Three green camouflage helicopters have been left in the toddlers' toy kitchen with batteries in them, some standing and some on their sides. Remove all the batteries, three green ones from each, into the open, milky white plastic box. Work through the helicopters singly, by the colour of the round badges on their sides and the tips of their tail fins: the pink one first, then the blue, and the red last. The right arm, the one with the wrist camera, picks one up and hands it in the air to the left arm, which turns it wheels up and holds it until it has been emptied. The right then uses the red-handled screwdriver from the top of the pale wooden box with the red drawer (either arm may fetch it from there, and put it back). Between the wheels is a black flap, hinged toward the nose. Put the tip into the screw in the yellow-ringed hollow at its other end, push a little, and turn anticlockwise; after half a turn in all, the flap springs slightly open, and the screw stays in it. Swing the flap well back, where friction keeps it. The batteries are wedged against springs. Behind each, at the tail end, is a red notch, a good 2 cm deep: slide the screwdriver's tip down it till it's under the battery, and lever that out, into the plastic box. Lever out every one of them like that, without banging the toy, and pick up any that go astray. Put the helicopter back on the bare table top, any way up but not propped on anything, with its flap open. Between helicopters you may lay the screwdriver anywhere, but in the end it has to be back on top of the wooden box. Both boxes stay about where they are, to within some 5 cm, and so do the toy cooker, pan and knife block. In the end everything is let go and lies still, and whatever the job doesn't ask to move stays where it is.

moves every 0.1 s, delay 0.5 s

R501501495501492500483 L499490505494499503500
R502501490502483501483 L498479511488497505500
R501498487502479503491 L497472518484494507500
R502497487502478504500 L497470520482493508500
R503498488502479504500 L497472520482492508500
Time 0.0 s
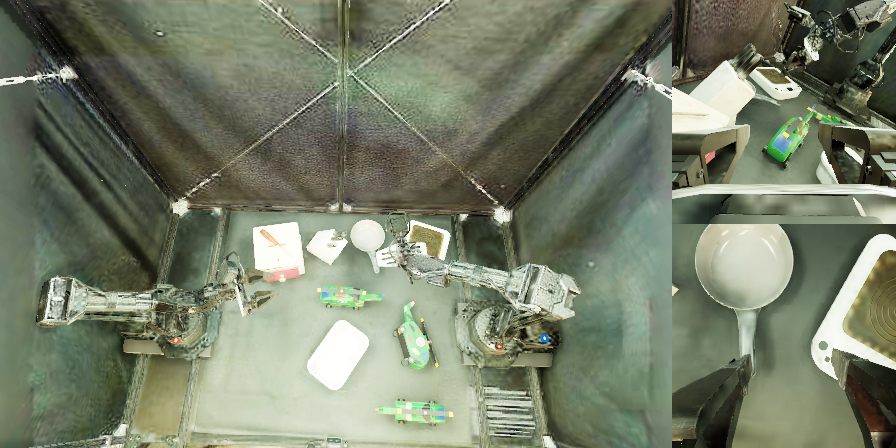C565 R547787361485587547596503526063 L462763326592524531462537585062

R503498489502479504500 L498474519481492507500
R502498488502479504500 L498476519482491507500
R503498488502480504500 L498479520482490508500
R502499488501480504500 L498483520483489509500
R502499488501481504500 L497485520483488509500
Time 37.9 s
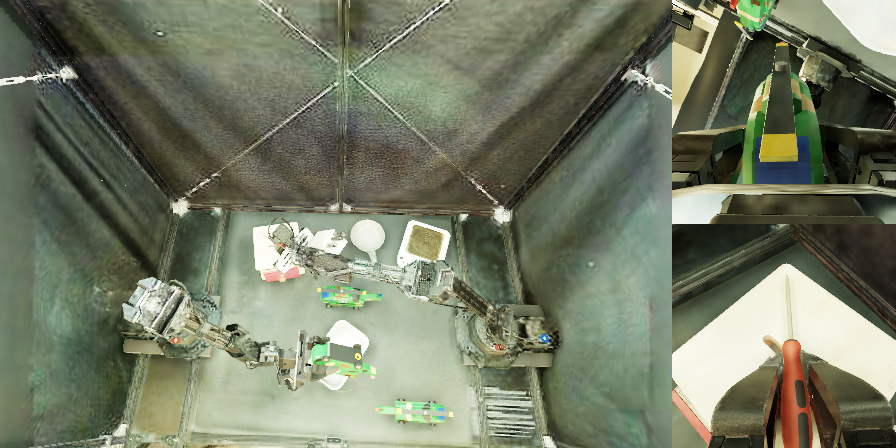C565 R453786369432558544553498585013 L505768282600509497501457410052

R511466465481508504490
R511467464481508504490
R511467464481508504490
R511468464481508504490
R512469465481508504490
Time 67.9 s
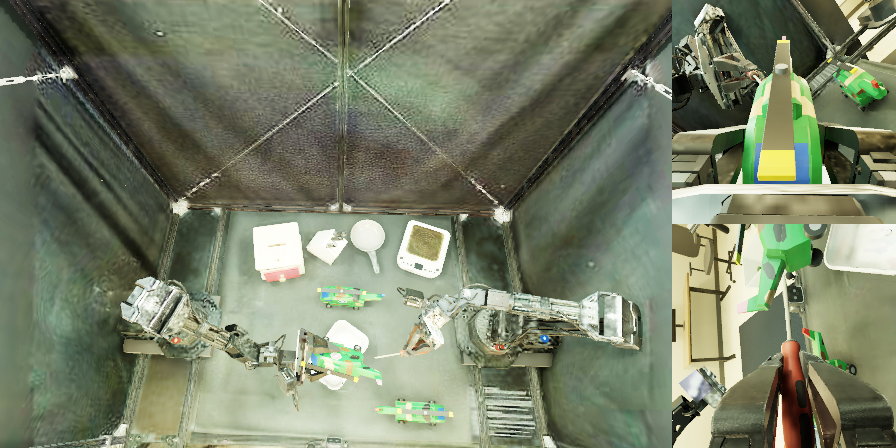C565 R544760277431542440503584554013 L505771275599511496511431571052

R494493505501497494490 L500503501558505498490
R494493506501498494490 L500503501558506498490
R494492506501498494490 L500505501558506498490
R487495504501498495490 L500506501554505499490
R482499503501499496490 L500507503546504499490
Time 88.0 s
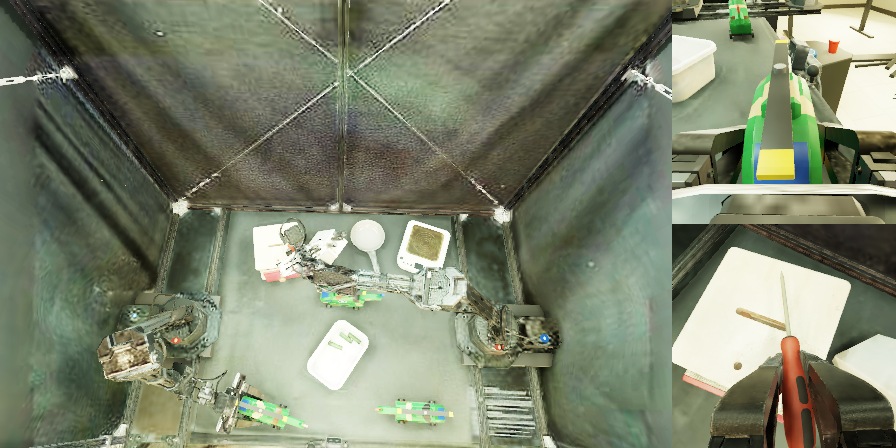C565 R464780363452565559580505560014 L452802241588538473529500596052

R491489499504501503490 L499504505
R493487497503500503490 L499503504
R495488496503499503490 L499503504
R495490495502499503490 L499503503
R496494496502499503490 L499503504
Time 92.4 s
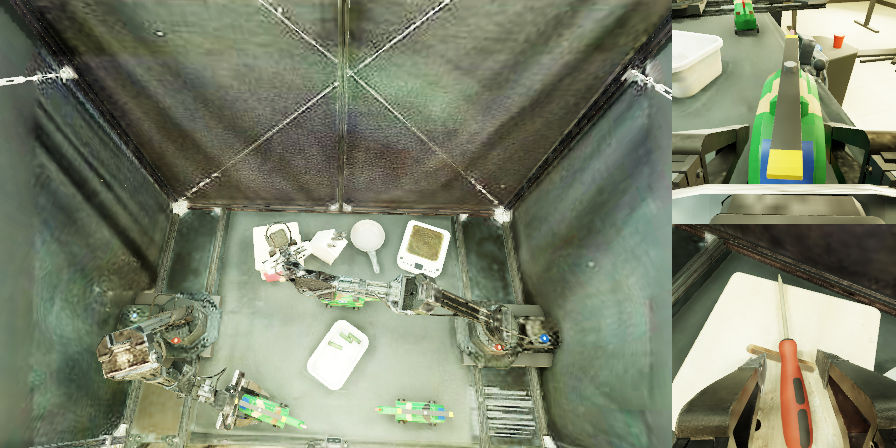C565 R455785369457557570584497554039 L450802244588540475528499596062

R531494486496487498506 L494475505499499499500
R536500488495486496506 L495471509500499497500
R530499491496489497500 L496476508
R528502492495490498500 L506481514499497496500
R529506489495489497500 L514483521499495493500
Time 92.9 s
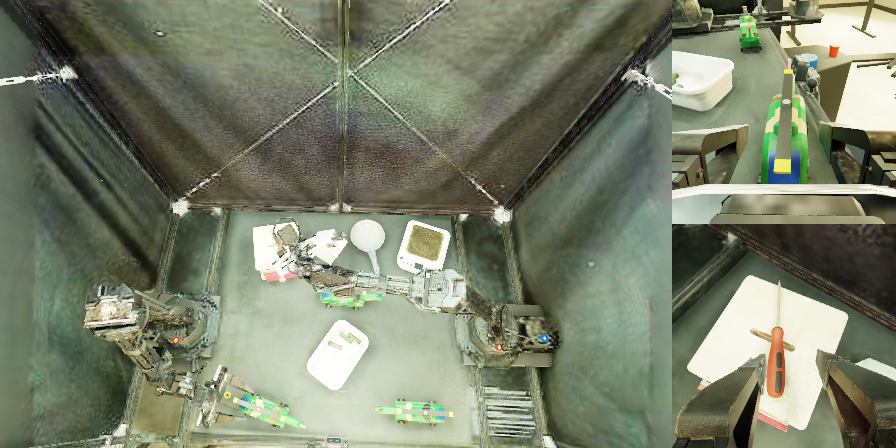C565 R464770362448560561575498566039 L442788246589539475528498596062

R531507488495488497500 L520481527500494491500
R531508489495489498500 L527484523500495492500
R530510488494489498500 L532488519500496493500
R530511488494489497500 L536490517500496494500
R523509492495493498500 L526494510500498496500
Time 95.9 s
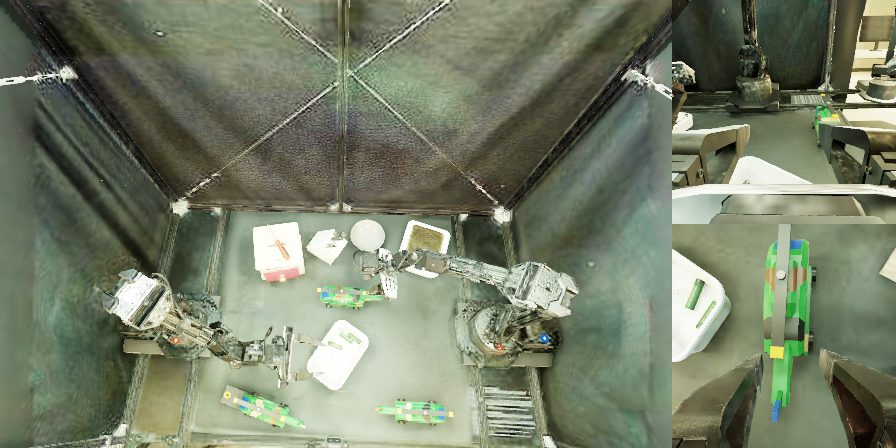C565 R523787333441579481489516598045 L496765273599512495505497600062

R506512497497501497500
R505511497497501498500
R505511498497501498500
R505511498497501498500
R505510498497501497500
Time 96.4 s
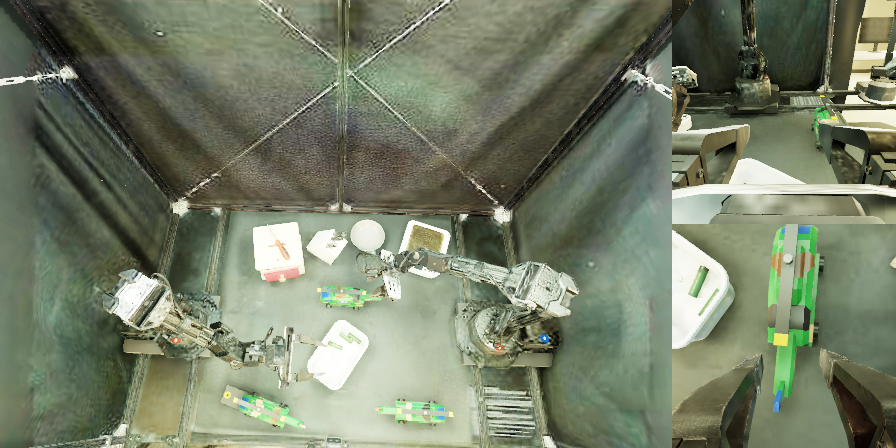C565 R526788332442579478486517598045 L496764273599511495505498600062

R503509499498501497500
R502506499
R502504500
R501502499
hold
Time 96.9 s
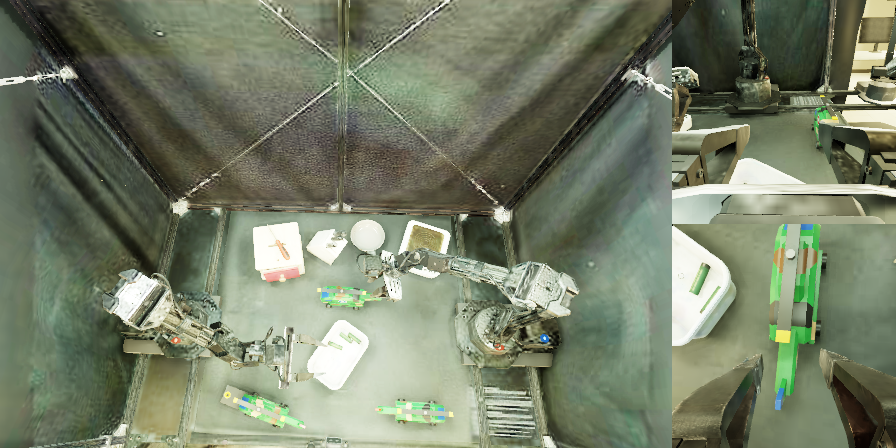C565 R527789332443579477486518597045 L496764273599511495505498600062

hold
hold
hold
R493495499503502497517 L500499500
R487490498506504494517 L500498500
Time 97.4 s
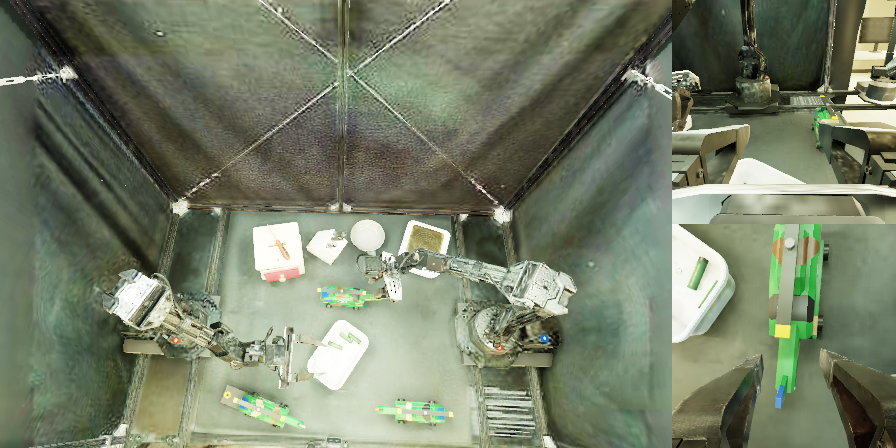C565 R527791331444580477487519597045 L496764273599512495505498600062

R479483496509503493510
R478480496510502494500 L500498501
R480481498509501496500 L500498501
R485485499507499498500
R487488500506499498500
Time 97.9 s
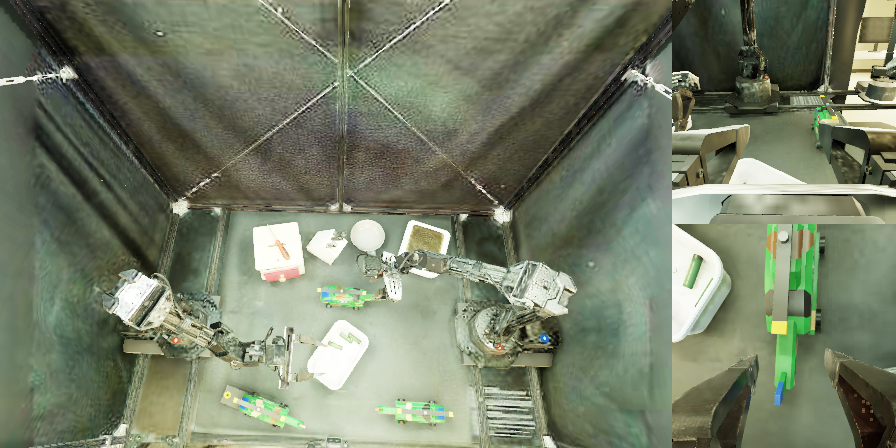C565 R528791332447582479492520598056 L496764273599512495505498600062

R488489499505500498500
R487488498505500499500
R488488498505500499500
R488489499504500499500
R487488498504500499500
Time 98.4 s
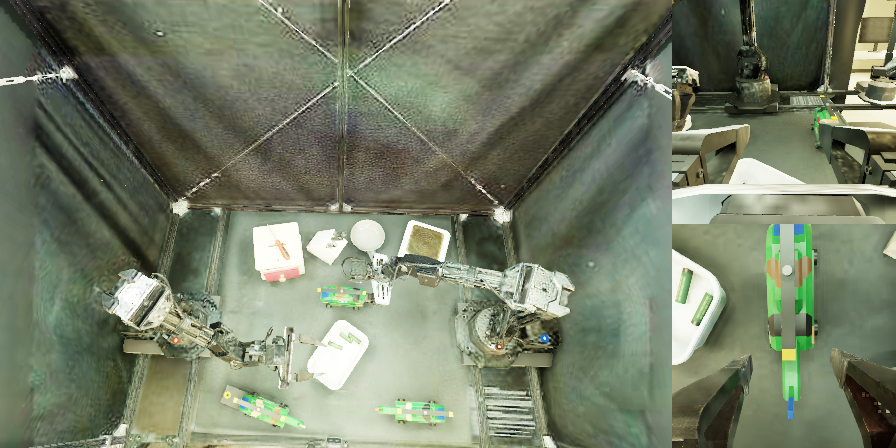C565 R523787331455589489498511599061 L496764273599512495505498600062

R488489498504500499500
R490490498503499500500
R492492499
R494493499
R494492499501499503500
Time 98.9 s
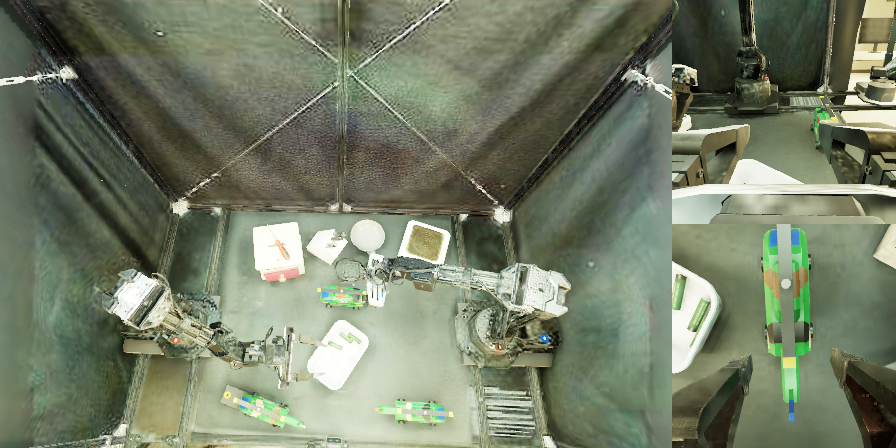C565 R520784331459591495501506600061 L496764273599511495505498600062

R494493499
R495494499
R496495499
R497496499
R499497500
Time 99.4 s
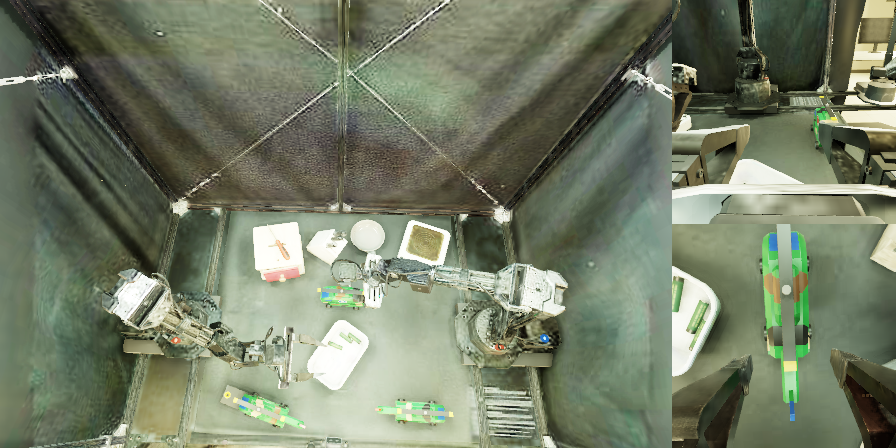C565 R519783331462592497501504600061 L496764273599511495505498600062

R500498500
hold
hold
hold
hold
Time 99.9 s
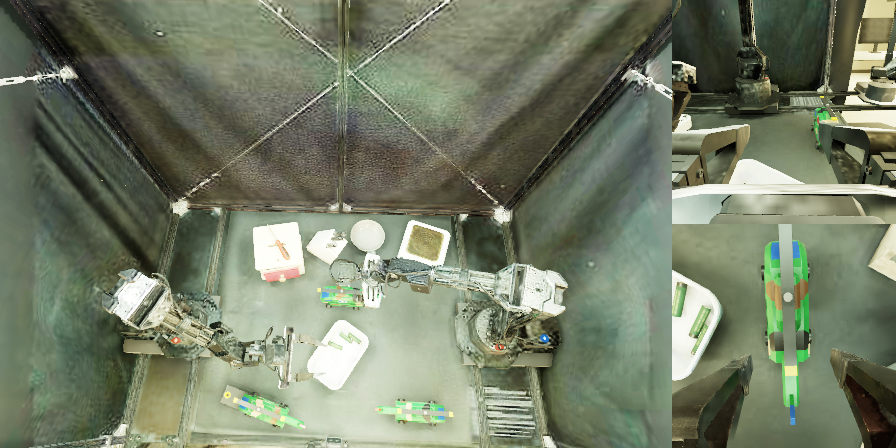C565 R518782330460592497501503600061 L496764273599511495505498600062

hold
R500513501
R499526501
R501537500
R503540499
R504536499
R504531499
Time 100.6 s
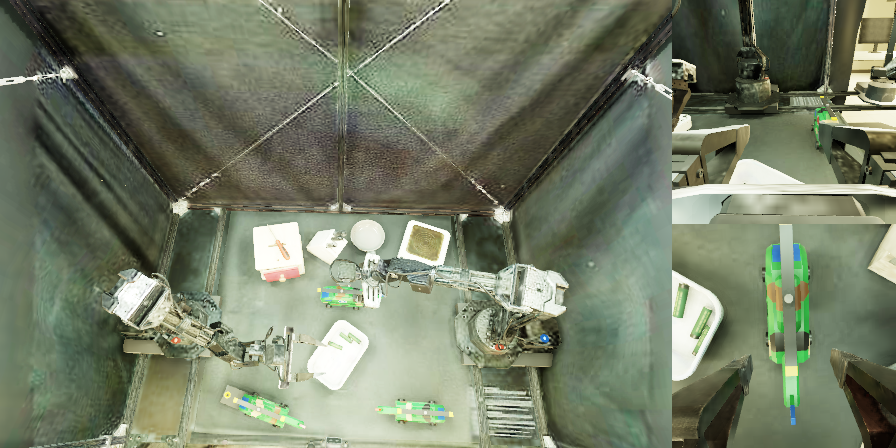C565 R517782330459591498501503600061 L496764273599511495505498600062

R506524498499500497500
R505520498
R506520498499500497500
R505520498
R505518498
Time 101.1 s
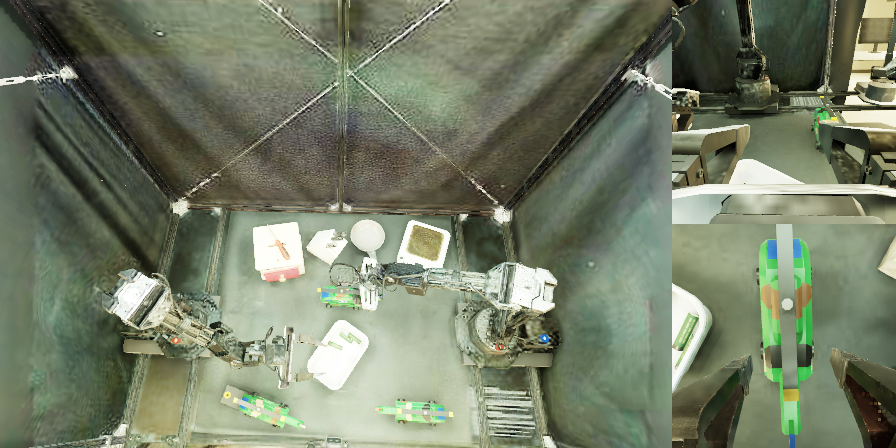C565 R516792331457590498500502600061 L496764273599511495505498600062

R506518498
R507518498
R506517498
R506515498
R506511498
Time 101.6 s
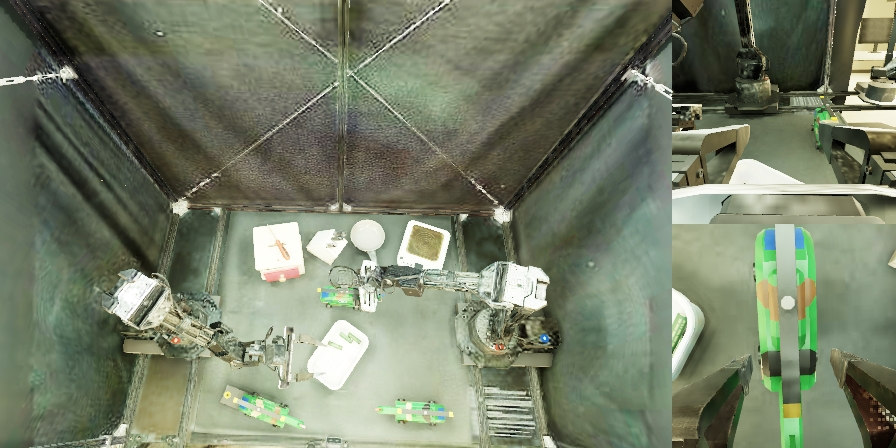C565 R516797331457590498501502600061 L496764273599511495505498600062

R506510498
R507510498
R506510498
R506510498
R504507499
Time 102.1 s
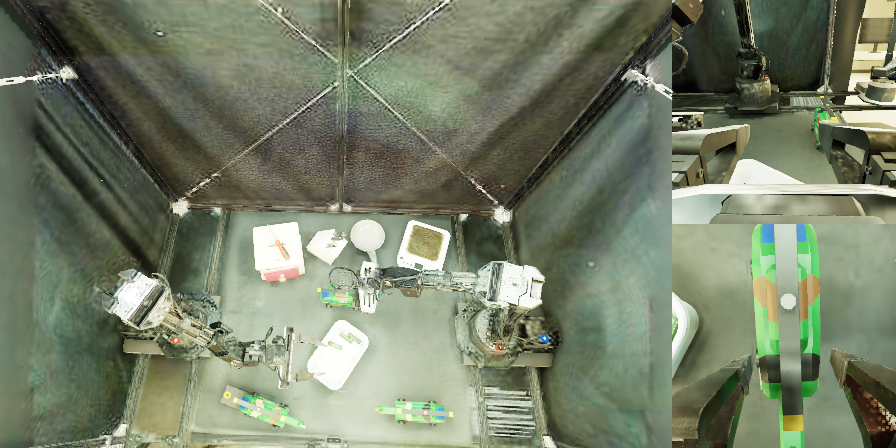C565 R516800331457590498501502600061 L496764273599511495505498600062

R503503499
R502502499
hold
hold
hold
hold
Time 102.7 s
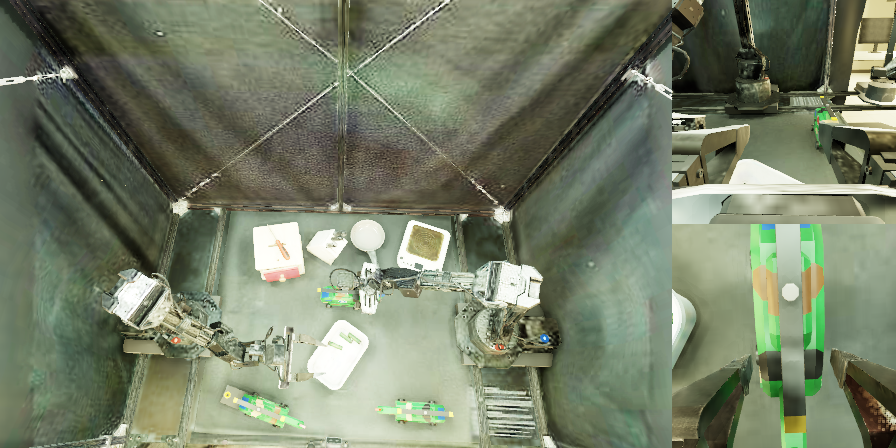C565 R517802331459591498501503600061 L496764273599511495505498600062

hold
R500500500500500500460
R500500500500500500460
R500500500500500500460
R500500500500500500460
R500500501500500500460
R500500500500500500460
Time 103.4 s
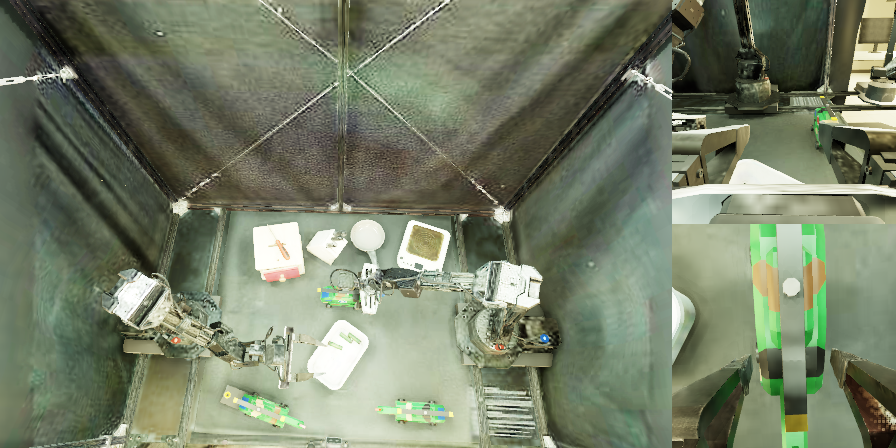C565 R517803331460591497501503600055 L496764273599511495505498600062

R500487500
R500472501
R500452496
R497434493
R499428482502500503490
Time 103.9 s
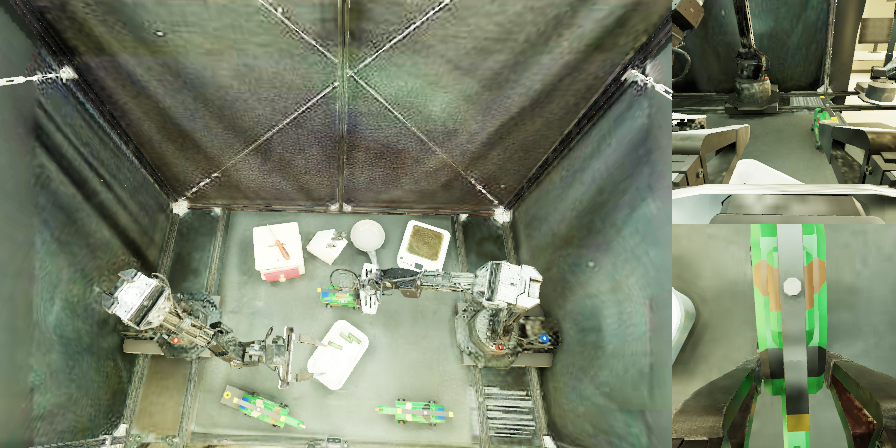C565 R517803330460591497501503600044 L496764273599511495505498600062

R502430472502499502490
R505435462
R508439458501499502490
R510445453501499502490
R512450450501498501490
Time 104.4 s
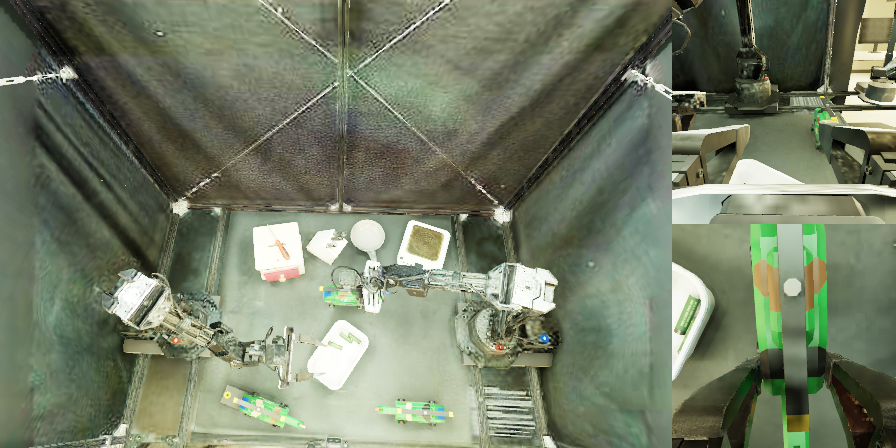C565 R520791328463593496501504600044 L496764273599511495505498600062

R511461453
R509471458501499502490
R508477462501499502490
R504482475
R504488475
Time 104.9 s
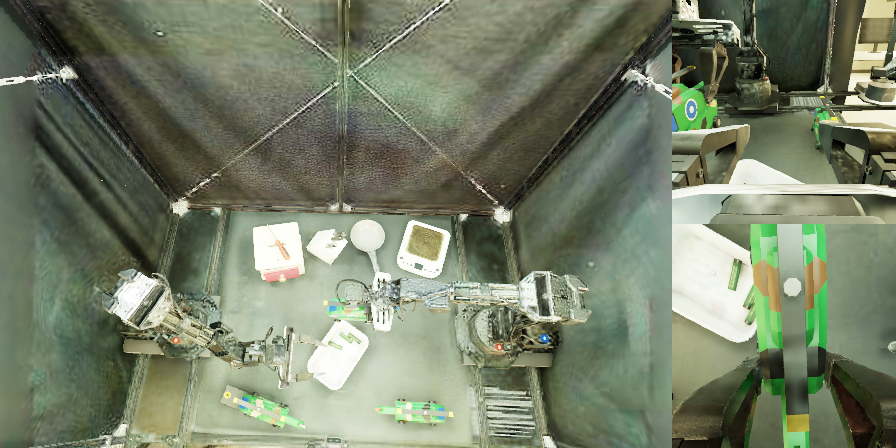C565 R525769310465594497501504600044 L496764273599511495505498600062

R504494474501500502490
R505496472
R506499475
R504500484
R499500489
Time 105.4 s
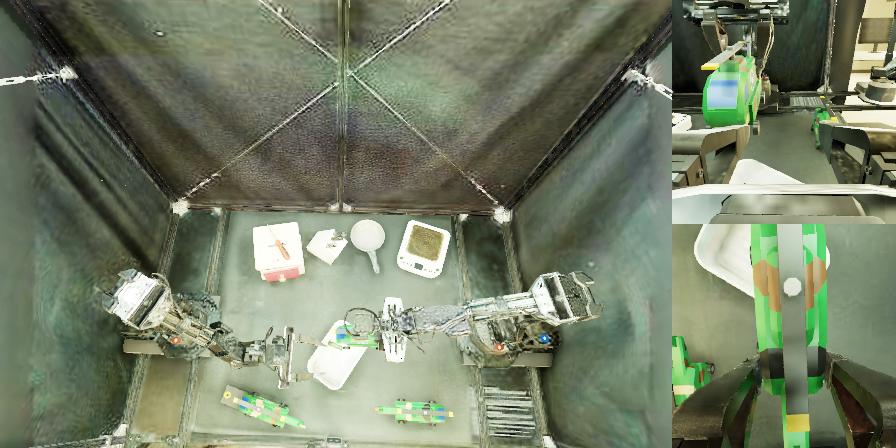C565 R530762293468595497499503600044 L496764273599511495505498600062

R495500491500500501490
R493502492
R492501492
R491498492
R490497492
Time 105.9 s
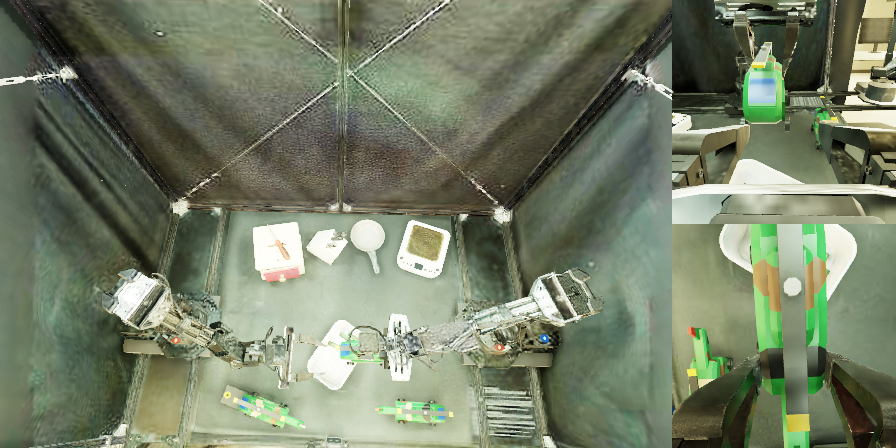C565 R533763283467594497498503600044 L496764273599511495505498600062

R489496492
R490494493
R492493495
R493492497
R493492498
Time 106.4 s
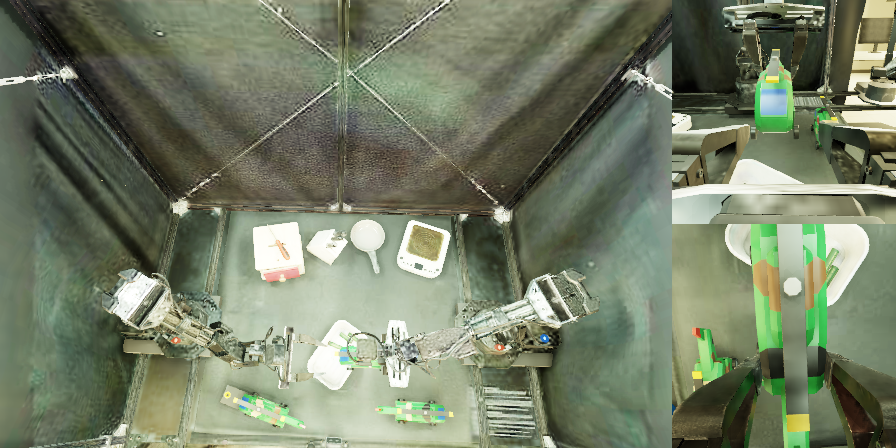C565 R532766280469595497498502600044 L496764273599511495505498600062

R493491499
R493491499
R495494499
R497497499
R499498499
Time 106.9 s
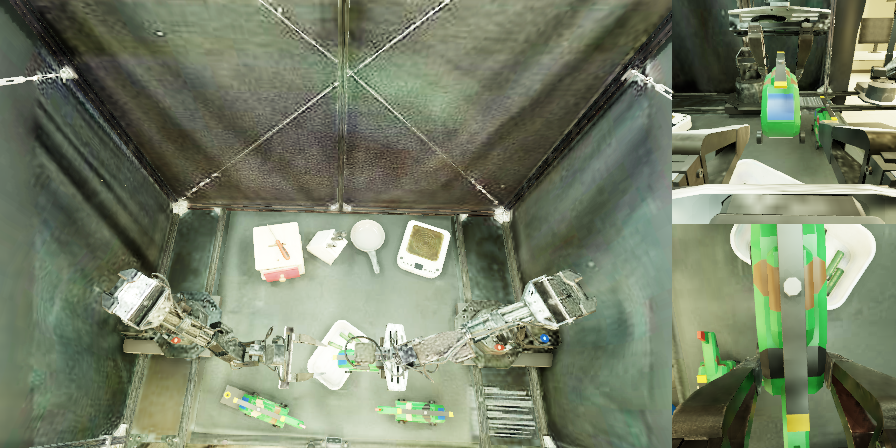C565 R531767278469595497498502600044 L496764273599511495505498600062

hold
hold
hold
hold
hold
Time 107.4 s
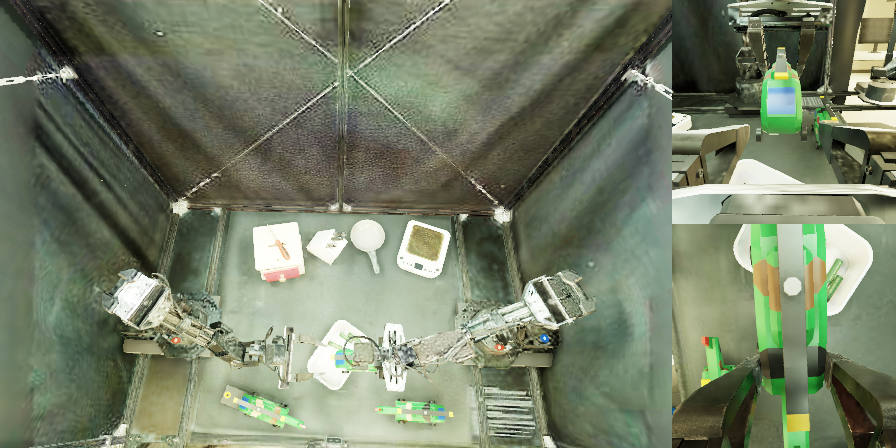C565 R530765278467594497498502600044 L496764273599511495505498600062

hold
L510500500501500503500
L520500502501499507500
L530501502500499506500
L535503500499500503500
L536505499
L533505498
L528503497
L522501497
L518500497
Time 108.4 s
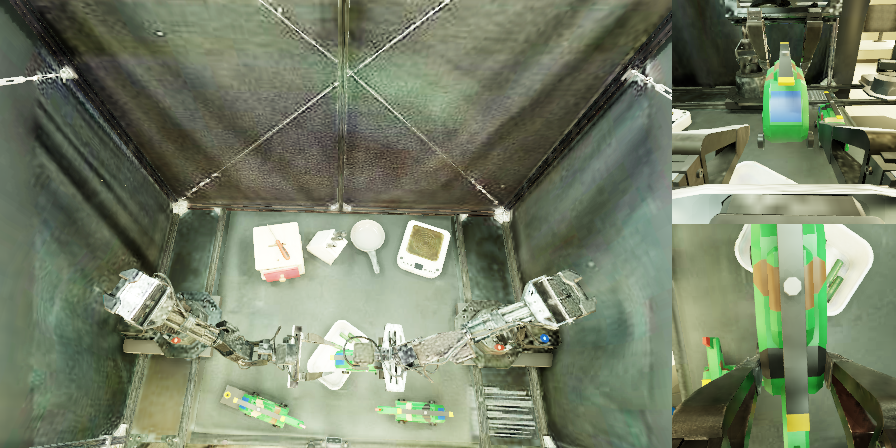C565 R529765278467594497498502600044 L503765274598517496505497600062

L516500498
L514499499
L512500499
L511499499
L511499498
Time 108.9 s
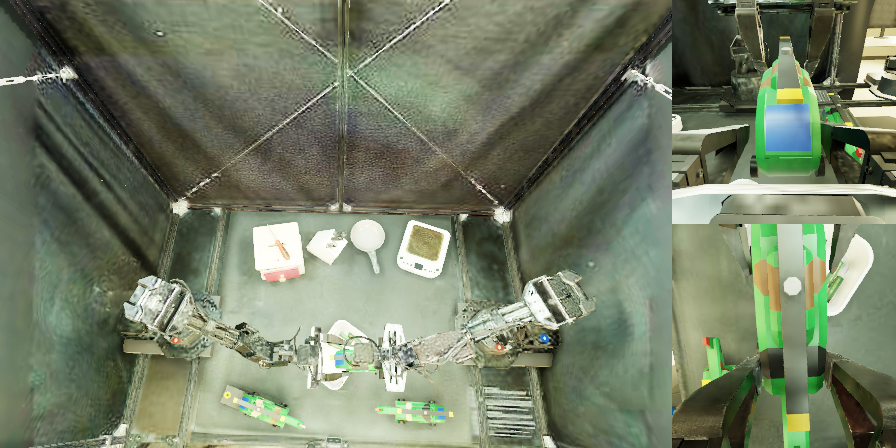C565 R529765278467594497498502600044 L515767274598518496505497600062

L511498498
L509498499
L506498499
L504497499
L503497499
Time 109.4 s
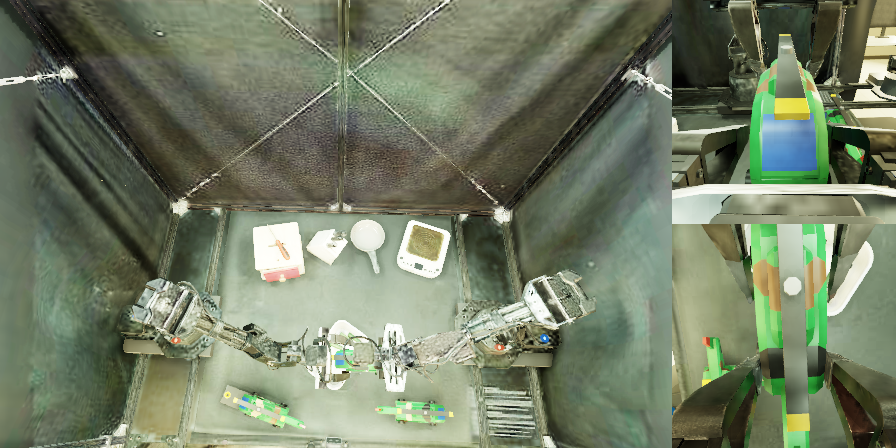C565 R529765278467594497498502600044 L519768273598519496505497600062

L502496499
L502497499
L502497499
L501498499
hold
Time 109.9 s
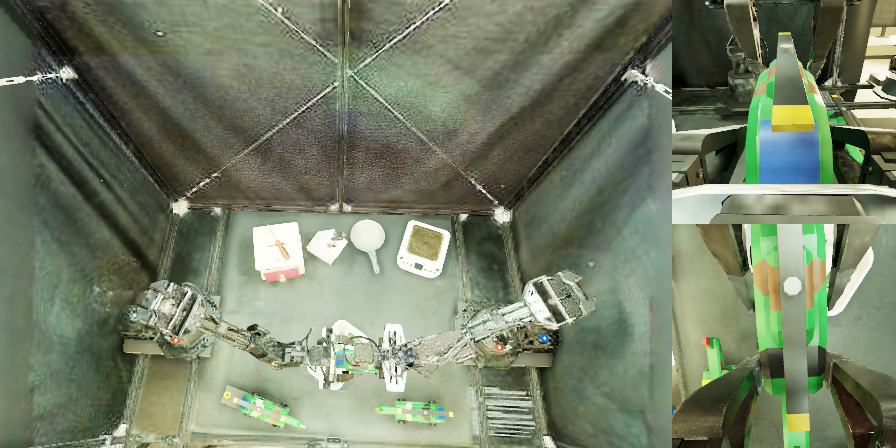C565 R529765278467594497498502600044 L521768273598519496505497600062

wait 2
L500500500500500500460
L500500500500500500460
L500499500500500500460
L500500500500500500460
L500500500500500500460
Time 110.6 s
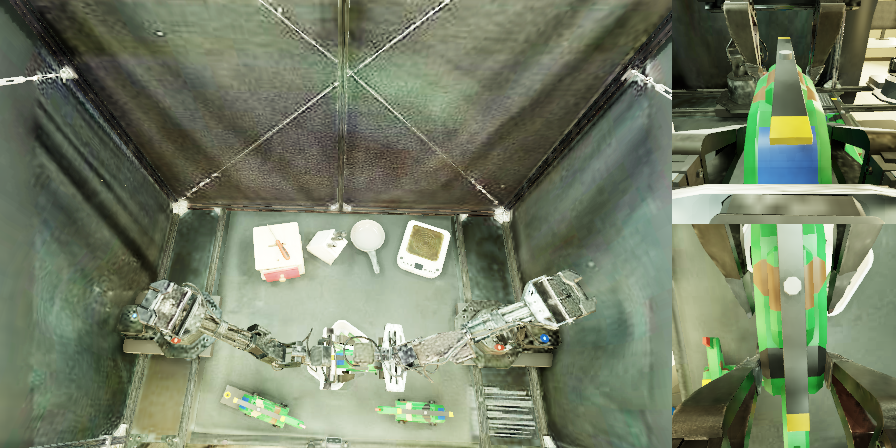C565 R529765278467594497498502600044 L522768273598518496505497600062

R500500500500500499519
R500500500500500499519
R500501501500500499517
L500498500
R501502501 L500498500
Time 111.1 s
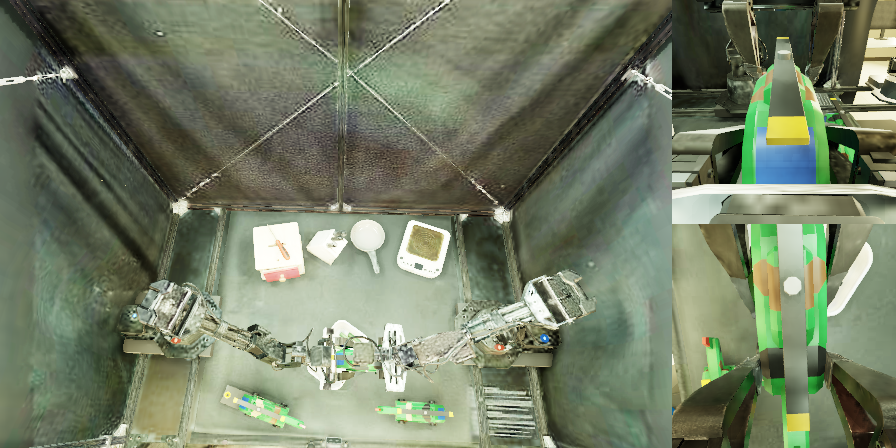C565 R529765278467594497498502600044 L522768273598518495505497600052

hold
hold
R505488500
R510474500
R513463502500501501500
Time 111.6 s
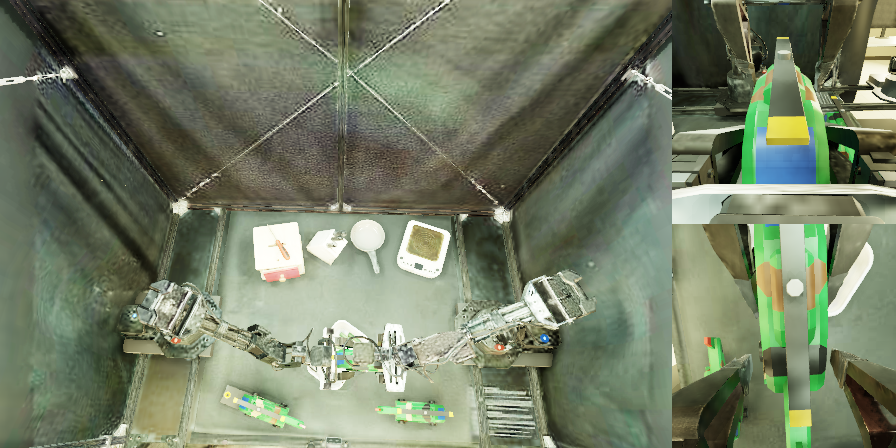C565 R529764278467594497499503600061 L522768273598519496505497600052

R514458503500502502500
R511467503
R506475516502507504500 L493501500
R502478528504512506500 L486501501500500498490
R501482528504512506500 L484501501
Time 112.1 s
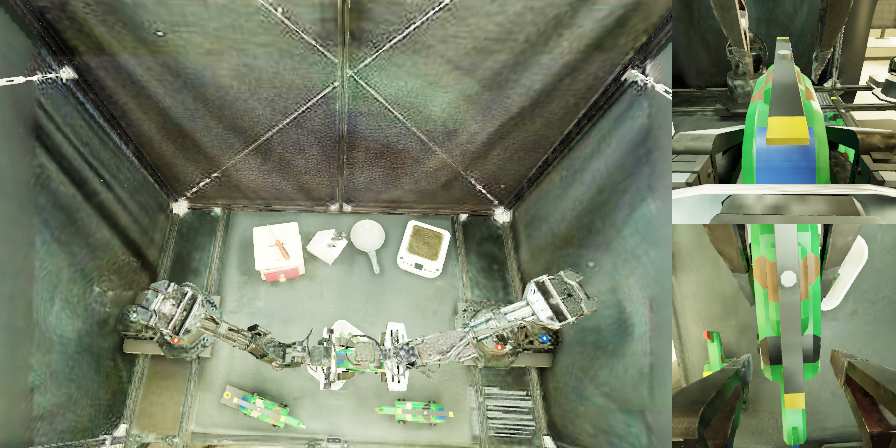C565 R531760279468595498499502600061 L522768273598518495505497600052

R494488534503513507500 L479499500500500497490
R489494538504515507500 L474498498500501497490
R487497538504514507500 L473500498500501497490
R485501538505514506500 L474500499500501497490
R483504539505514506500 L475500500
